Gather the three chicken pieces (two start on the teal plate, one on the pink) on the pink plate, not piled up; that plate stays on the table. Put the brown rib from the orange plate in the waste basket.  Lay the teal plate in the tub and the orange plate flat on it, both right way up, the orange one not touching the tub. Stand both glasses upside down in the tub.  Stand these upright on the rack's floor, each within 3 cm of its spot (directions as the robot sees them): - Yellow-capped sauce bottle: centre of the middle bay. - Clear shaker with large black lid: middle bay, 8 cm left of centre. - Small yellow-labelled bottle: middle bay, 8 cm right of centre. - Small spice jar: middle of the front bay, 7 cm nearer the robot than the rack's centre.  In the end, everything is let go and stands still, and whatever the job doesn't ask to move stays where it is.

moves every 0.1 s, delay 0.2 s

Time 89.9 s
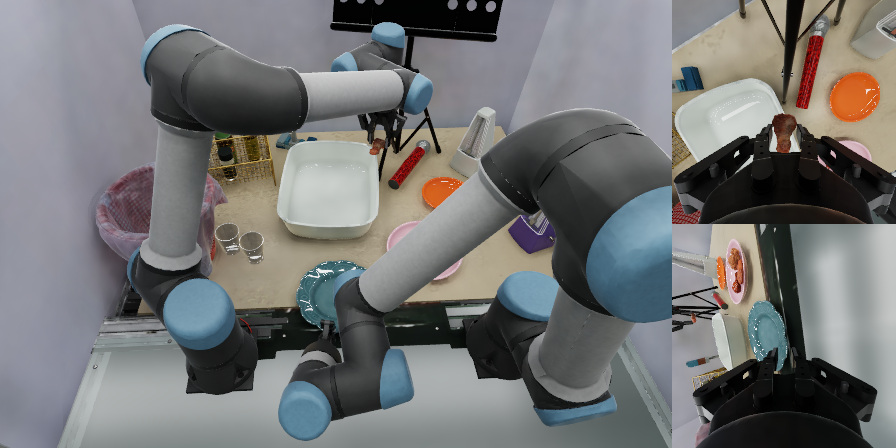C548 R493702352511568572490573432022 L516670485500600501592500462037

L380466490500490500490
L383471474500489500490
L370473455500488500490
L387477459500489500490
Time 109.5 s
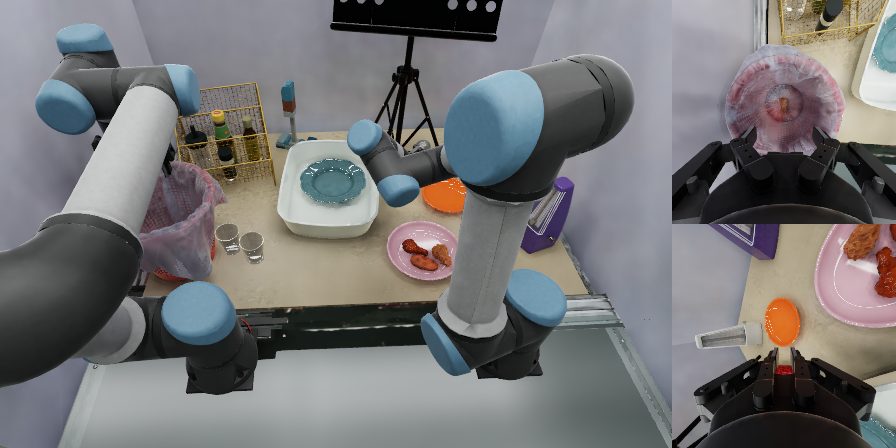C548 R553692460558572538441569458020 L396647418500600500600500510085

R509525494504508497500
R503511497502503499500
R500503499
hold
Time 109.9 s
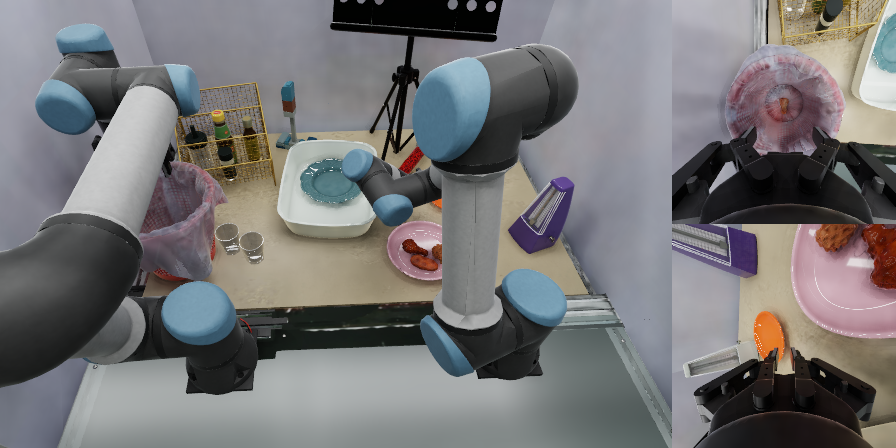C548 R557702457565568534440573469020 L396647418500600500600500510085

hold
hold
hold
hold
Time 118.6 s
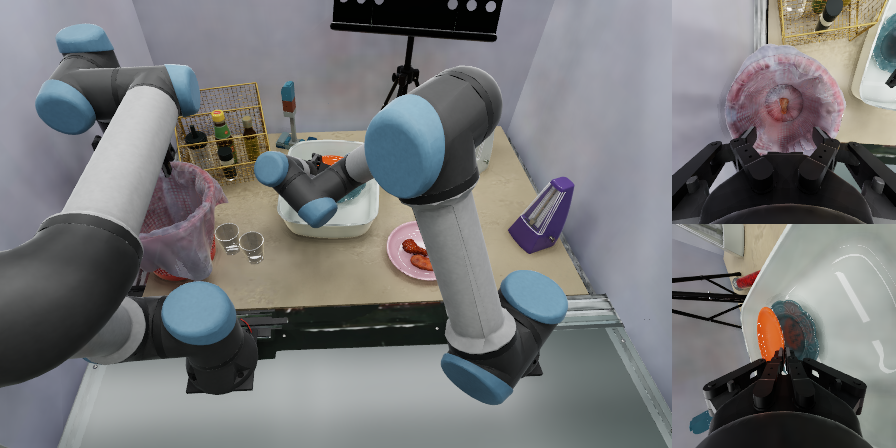C548 R486694468533568565469573439003 L396647418500600500600500510085

R500518499
R501519499
R501519499
R501518498
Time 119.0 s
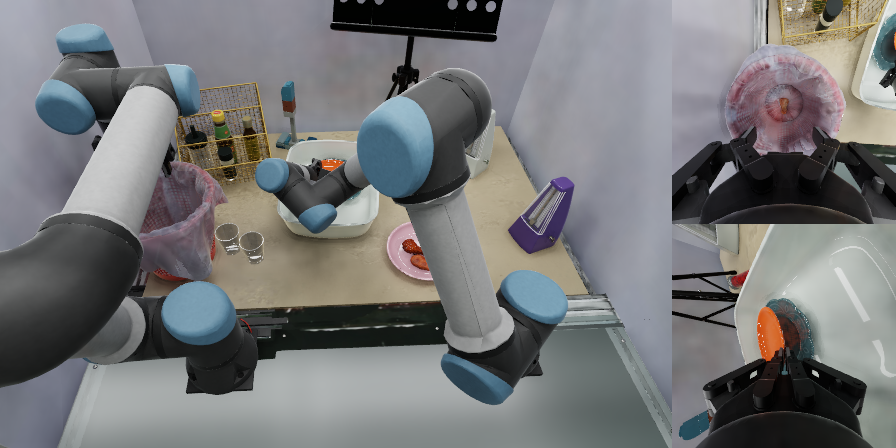C548 R486699468533568565469573439003 L396647418500600500600500510085

R501515499
R502512499
R502508499500500499517
R502505498500500499517
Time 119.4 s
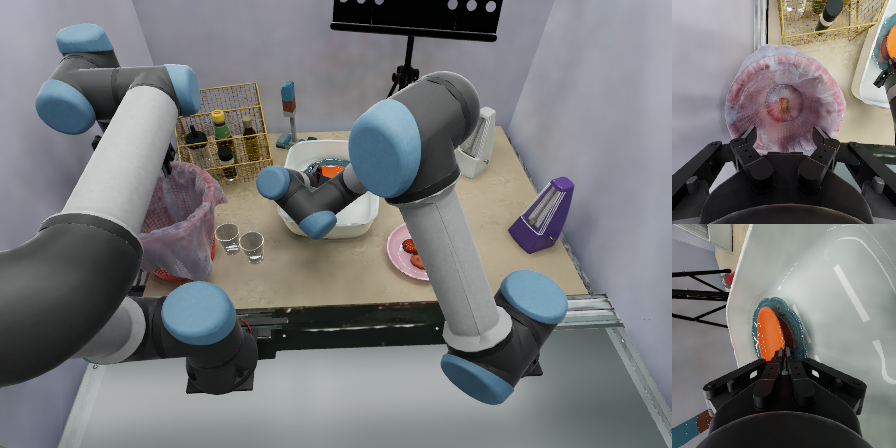C548 R486704468533568565469573439003 L396647418500600500600500510085

R501504499499500499517
R501503499499500500505
R501503499
R501502499
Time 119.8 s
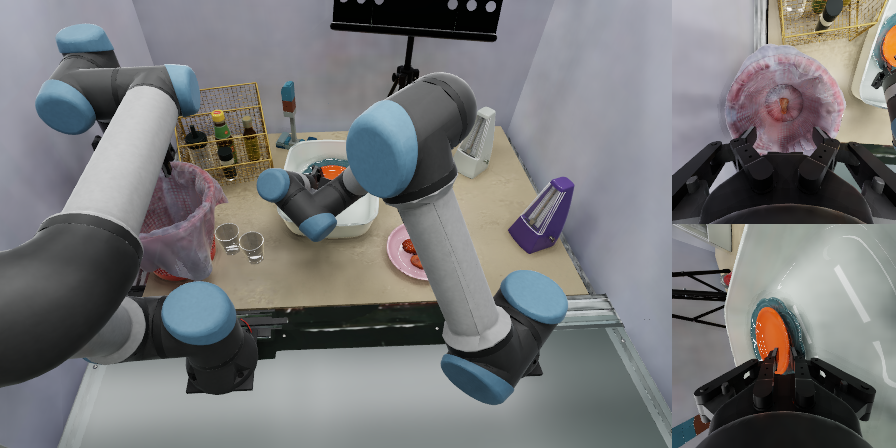C548 R486705468533568565469573439020 L396647418500600500600500510085

hold
hold
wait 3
R496493492493500503500
R492485483486500507500
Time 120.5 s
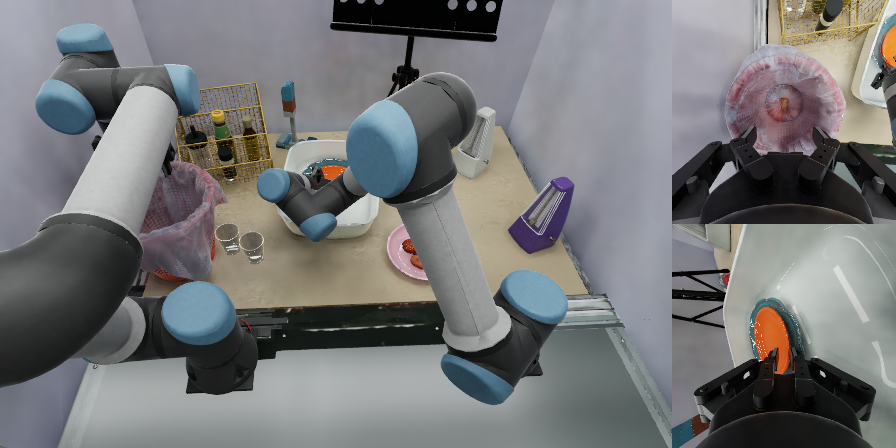C548 R486705468533568565469573439020 L396647418500600500600500510085

R494468485489499507540
R499458492497498504540
R507451492505491504540
R512450485508485506534
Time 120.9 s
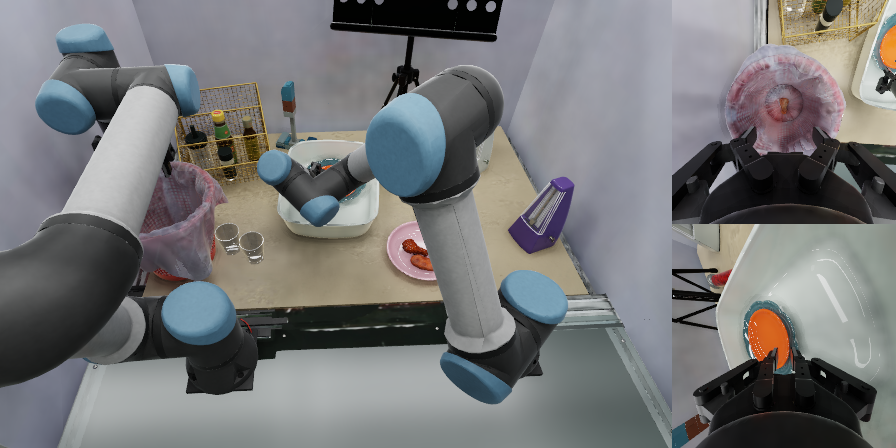C548 R484697463528578557466563430034 L396647418500600500600500510085

R516450480510481508521
R516451479511482508509
R516452479511482508500
R516452479511481508500
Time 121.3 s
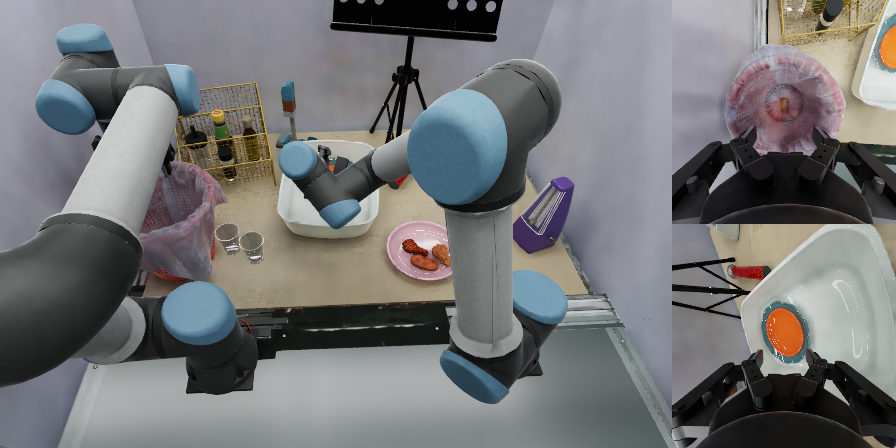C548 R489680457509572568474568431068 L396647418500600500600500510085

R516452479510481507500
R516453479510481507500
R516453479511482508500
R517453478511482508500
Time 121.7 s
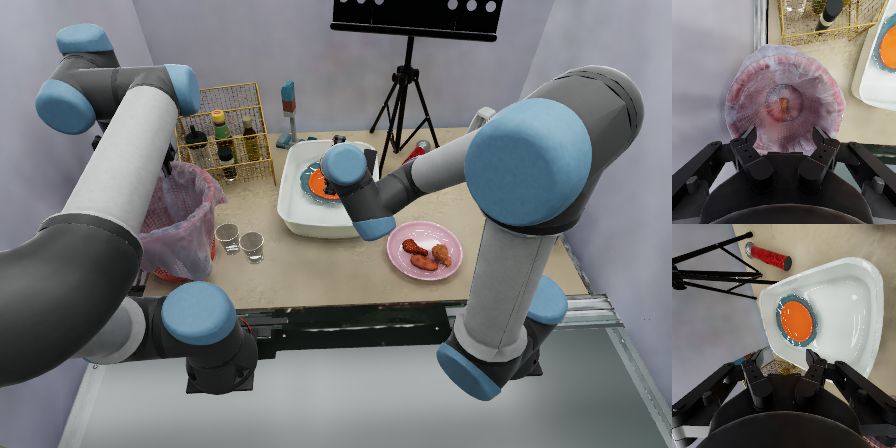C548 R495664449485563576484574435068 L396647418500600500600500510085

R517452478511482508500
R517453478511481507500
R517453478511481508500
R517453477511481508500
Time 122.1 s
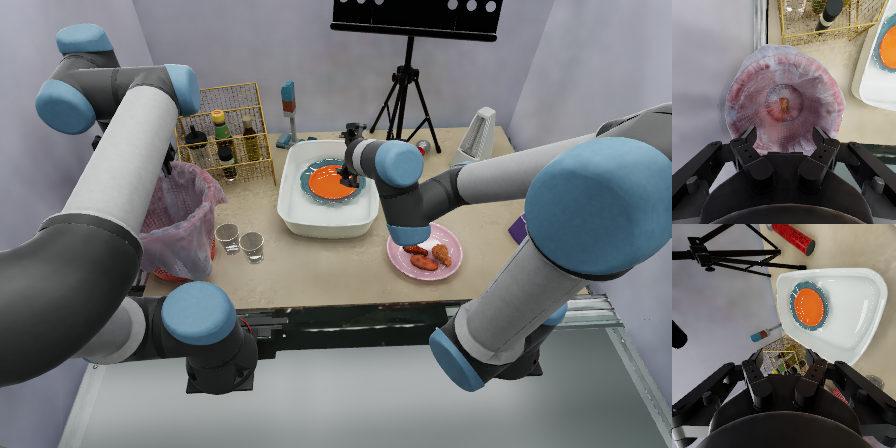C548 R501647441461550577490581443068 L396647418500600500600500510085

R516453477511482508500
R516454477511482507500
R515458479510483506500
R515461480509485506500
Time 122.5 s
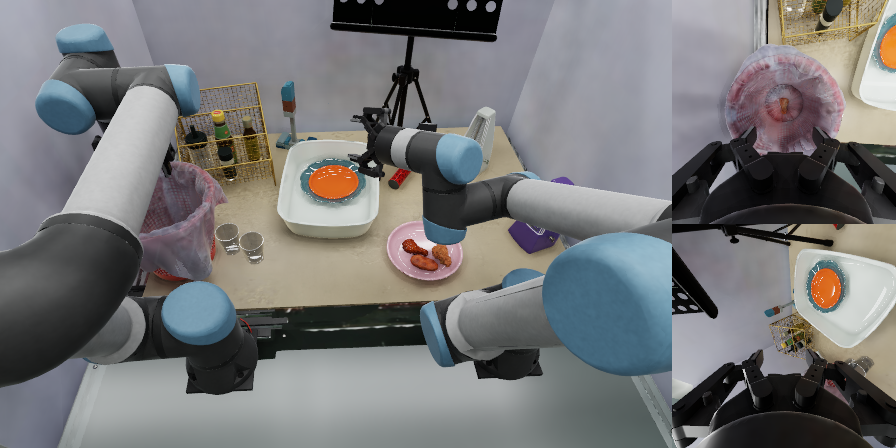C548 R507630433438535571494587452068 L396647418500600500600500510085

R509478488505491504500
R504491494503497501500
hold
hold
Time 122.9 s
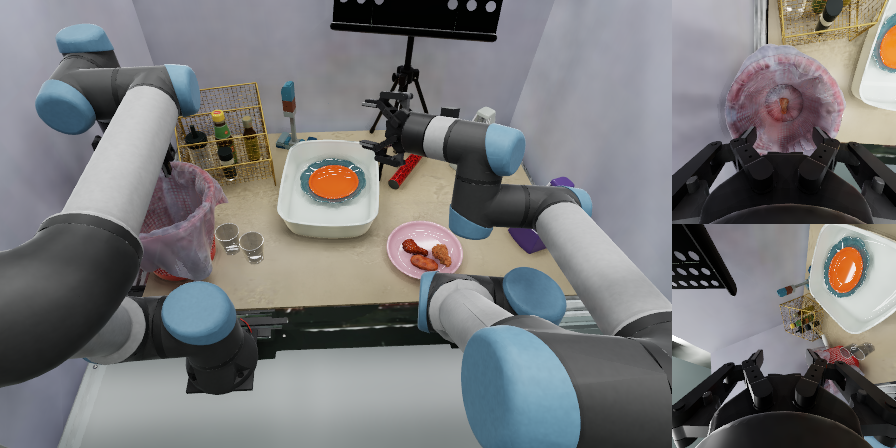C548 R510620428428526564495591458068 L396647418500600500600500510085

hold
hold
L511493500498504501500
L521485500496508502500
L534475501494513503500
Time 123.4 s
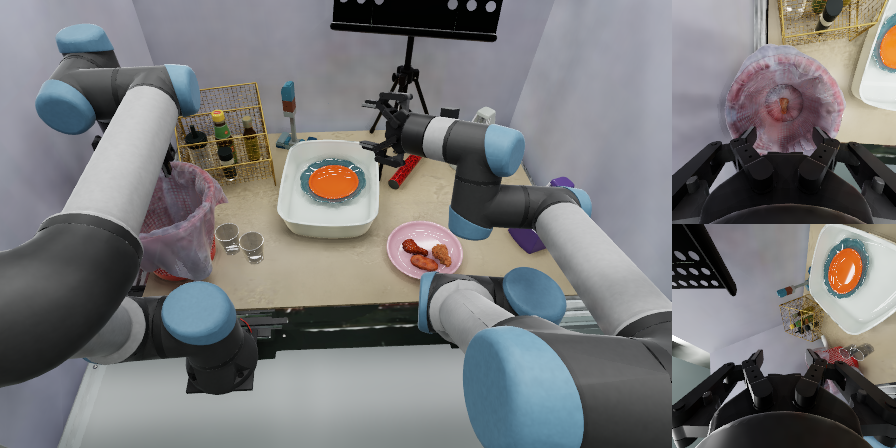C548 R511621428428526564496591458068 L396647418499600500600501509085

L539470501493515504500
L543467501492516505500
L543466501493516505500
L539470502493514504500
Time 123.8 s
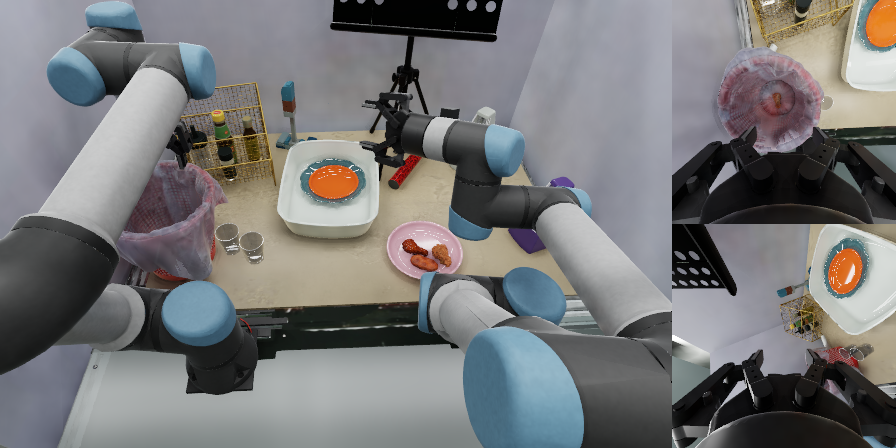C548 R511621428428526564496591459068 L410637418494599491599505491085

L535473502494513504500
L520485501496508503500
L509493501499504501500
hold
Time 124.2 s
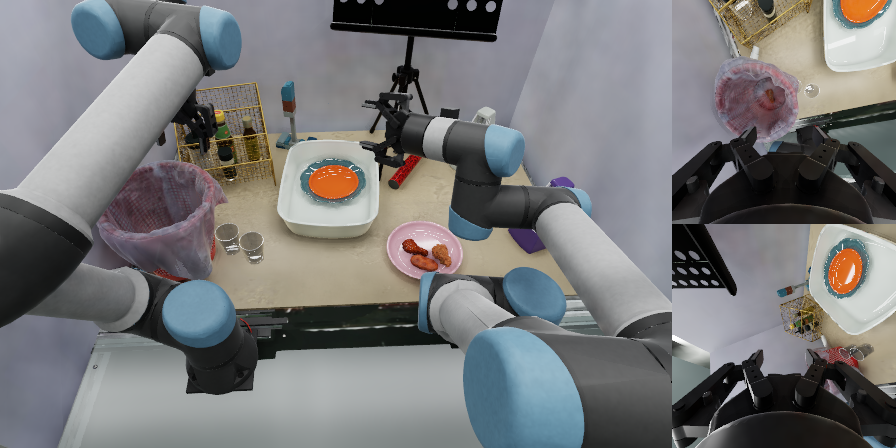C548 R511621428428526564496591459068 L422627418487598485596509474085

hold
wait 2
L508515507498505502500
L530555521491520505500
L556605528482539510500
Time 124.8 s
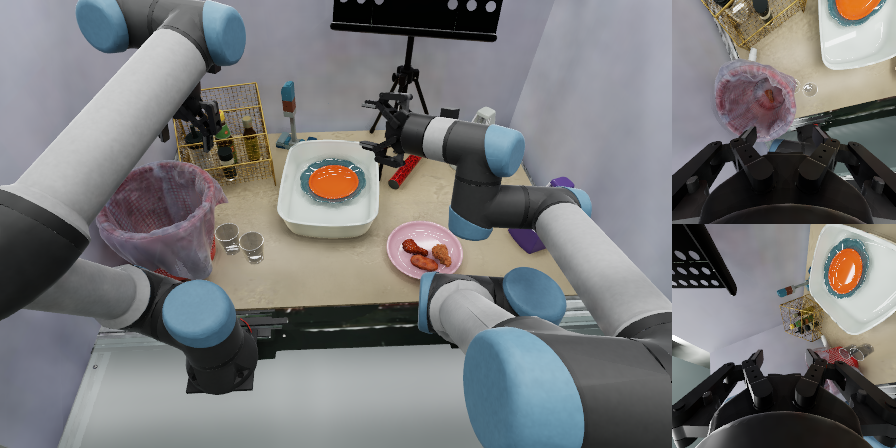C548 R510621428428526564496591459068 L423628418486598485596509473085

L570642518474553515500
L546597504482537511500
L534593487483536511500
L523584478484534511500
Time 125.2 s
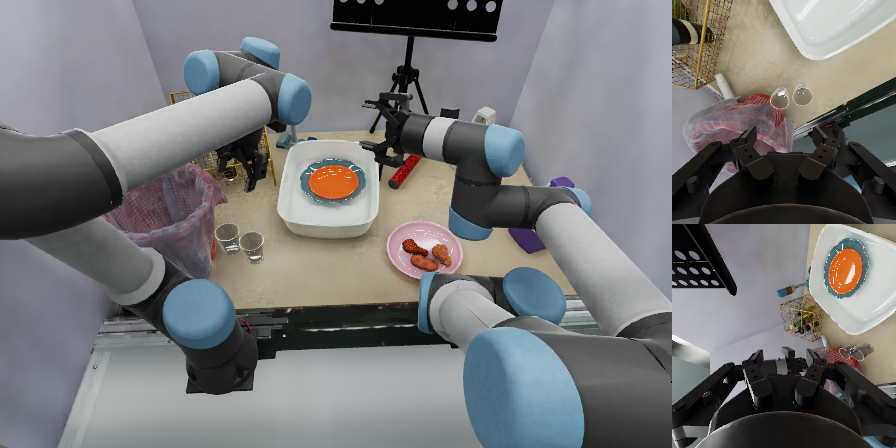C548 R510621428428526564496591459068 L444669425461588475566508426085

L520585475483535512500
L506536487492516506500
L500509496498504501500
hold
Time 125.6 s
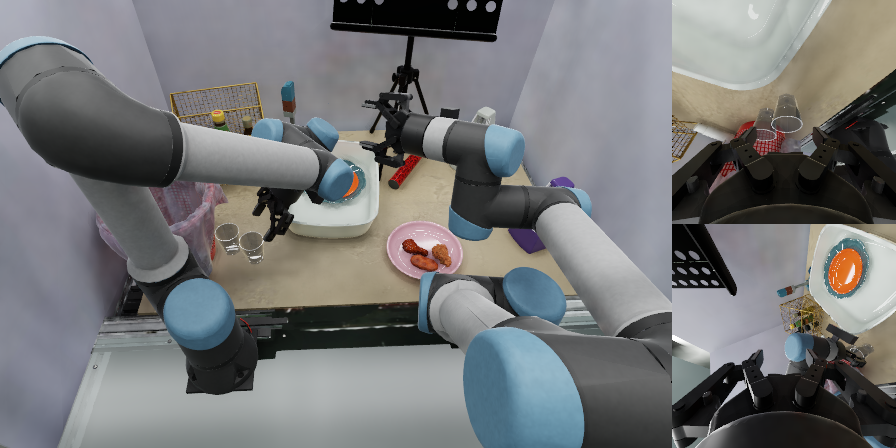C548 R510621428428526564496591459068 L450693419443579478537500407085

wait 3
L496505498
L493509497
L491513496
L491513496
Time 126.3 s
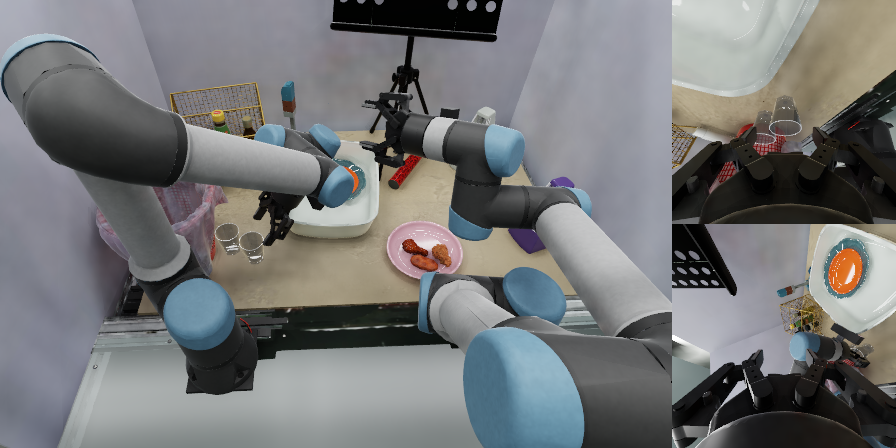C548 R510621428428526564496591459068 L449695418443579478537500407085

L490513495
L490513496
L490513496
L492511497
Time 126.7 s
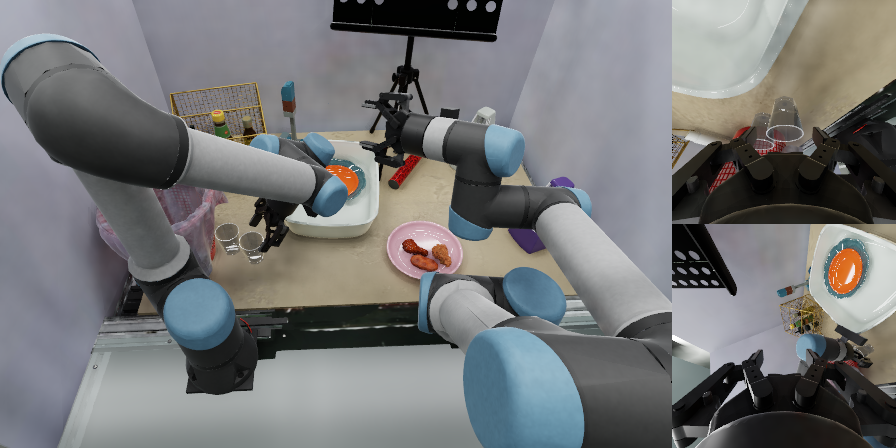C548 R510621428428526564496591459068 L445699416443579478537500407085

L493508497
L494507498
L496504498500500501482
L498502499500500501482
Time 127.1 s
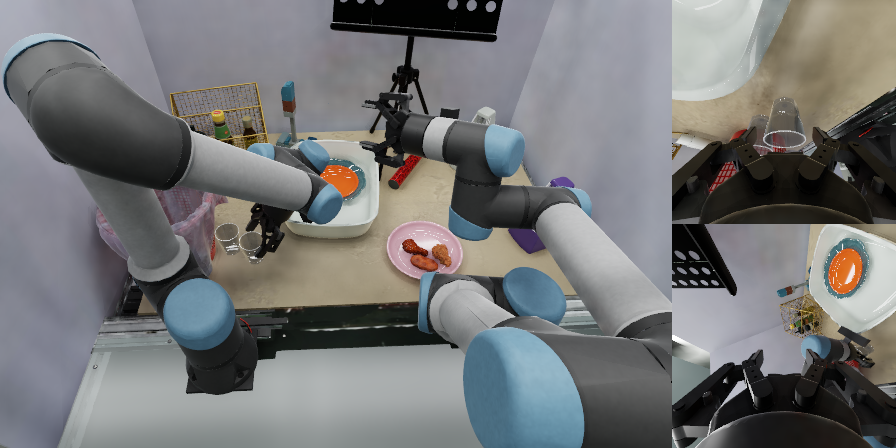C548 R510621428428526564496591459068 L443703415443579478537500407085

L499501500500500500483
hold
hold
hold
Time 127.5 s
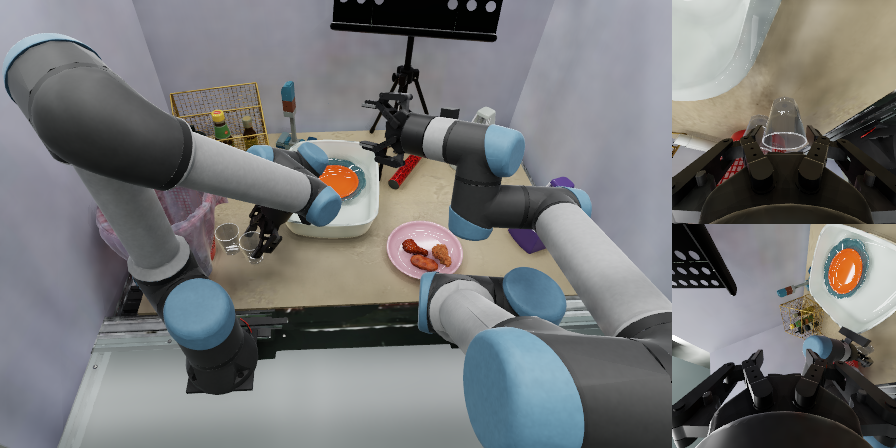C548 R510621428428526564496591459068 L442703415443579478537500407067

hold
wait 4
L500499500500500500460
L500498500500500500460
L500496500500500500460
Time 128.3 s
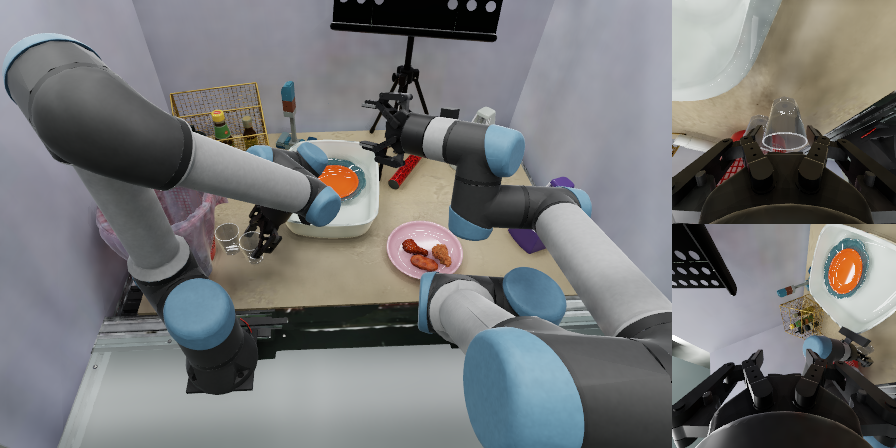C548 R510621428428526564496591459068 L442703415443579478537500407066

L501494500500500500460
L508481503500500500460
L515468506500500500460
L522459510498502494490
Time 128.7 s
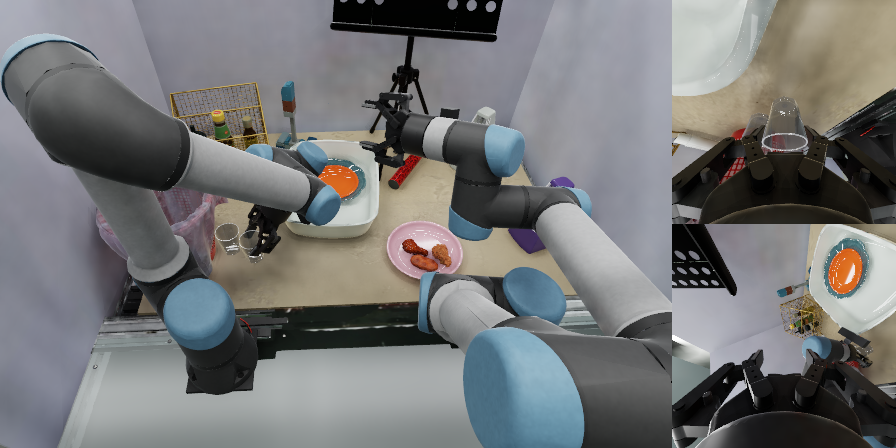C548 R510621428428526564496591459068 L442701415442579477537500407057

L525460511496504487490
L524465511494505481490
L522470510493506480490
L520474510493506480490
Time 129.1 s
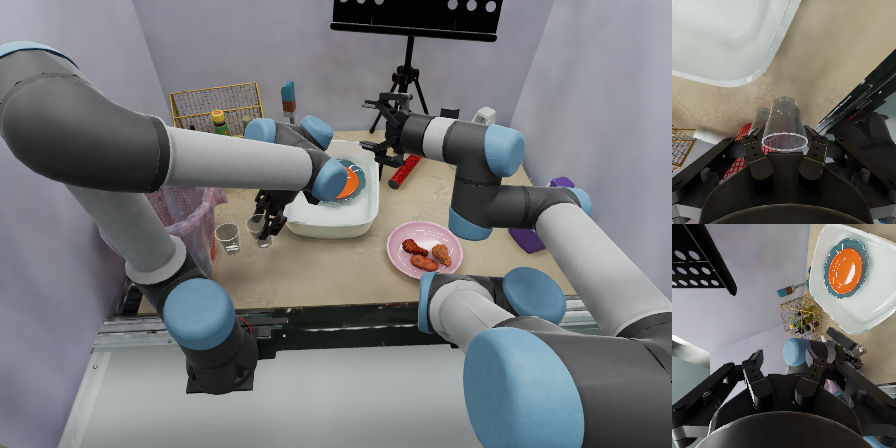C548 R510621428428526564496591459068 L451687419452584476532491406057

L521474510493506480490
L521474510493506480490
L521473510493506479490
L520473510493506479490
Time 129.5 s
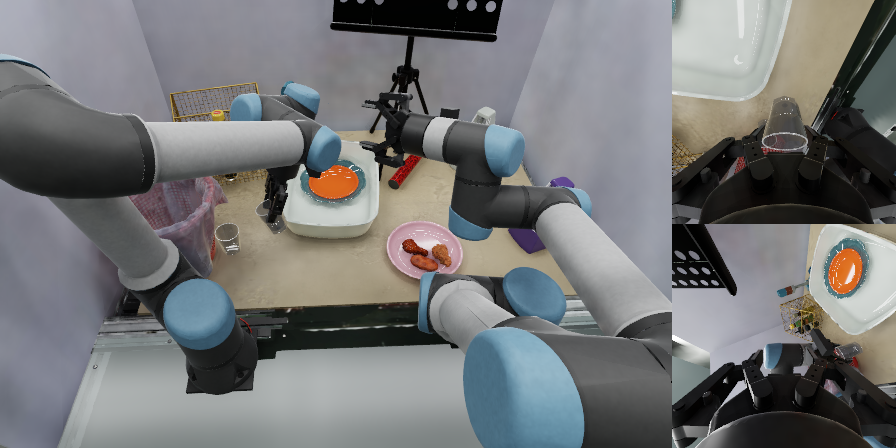C548 R510621428428526564496591459068 L458678422472591470521475405057

L520473510493505479490
L520473510493506480490
L520473510493506480490
L520473510493506480490
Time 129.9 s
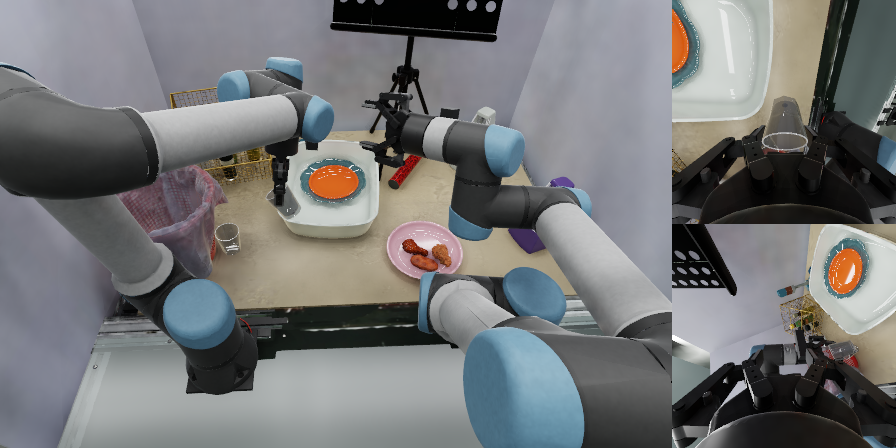C548 R510621428428526564496591459068 L465669425494593463506463407057

L520473510493506480490
L520473510493506480490
L520473510493506480490
L519473510493506479490
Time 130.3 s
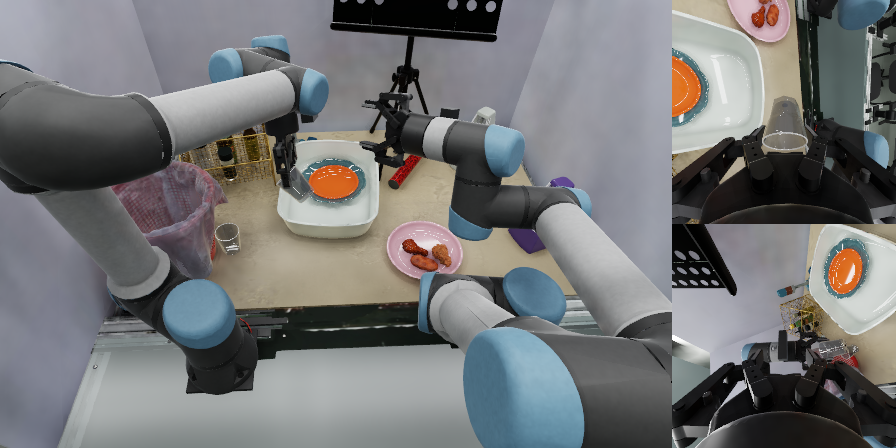C548 R510621428428526564496591459068 L473659429514588454488455411057

L519473509493506479490
L519473509493506480490
L520473510493506480490
L520473510493506480490
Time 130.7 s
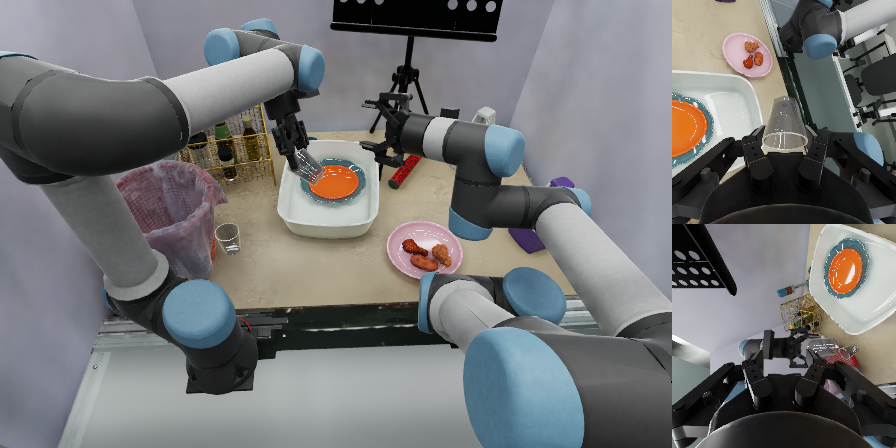C548 R510621428428526564496591459068 L480650432531577444469453417057

L519473510493506480490
L519473510493505480490
L519472511493505480490
L519472510493506479490
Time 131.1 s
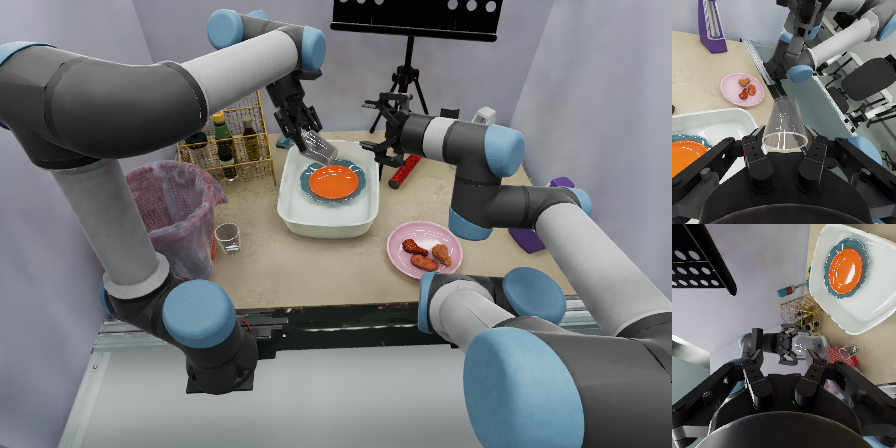C548 R510621428428526564496591459068 L487640435544562435451455425057

L519472510493506480490
L517475509493505481490
L516477509494505483490
L509487506497503490490
